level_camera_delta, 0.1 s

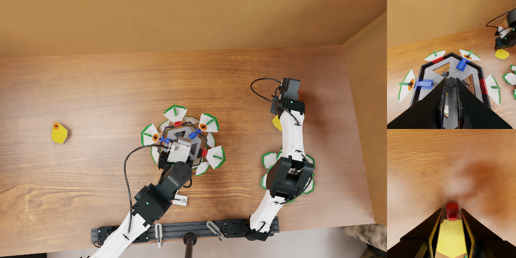R 396 1087 226, 36 92 17, 92 -32 -23, 33. L -29 870 53, 22 64 74, 96 0 -29, 16. Camera 1115, 1 99 12, 100 -1 0

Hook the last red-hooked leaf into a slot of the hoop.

R505500506501498500499 L500500500500500500485
